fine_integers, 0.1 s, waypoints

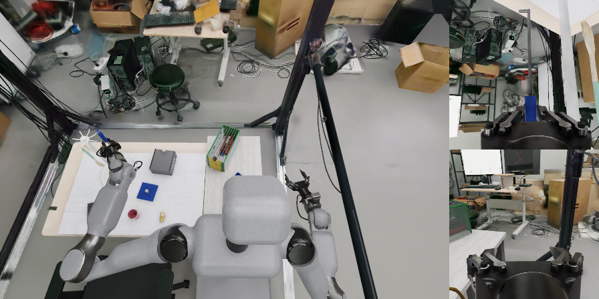R 412 -324 130, 93 25 -28, 26 -97 -2, 88. L 484 634 348, 74 58 -35, -62 79 1, 18. Camera -105 30 1365, 47 1 -88, 1 -100 -1
41195,-32428,13026,-23619,-2883,-17698,8780,48391,63360,34820,-6355,18461,4499,1795

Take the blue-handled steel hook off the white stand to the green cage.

41195,-32428,13026,-23619,-2883,-17698,8780,49082,62449,35186,-6359,18422,4415,332
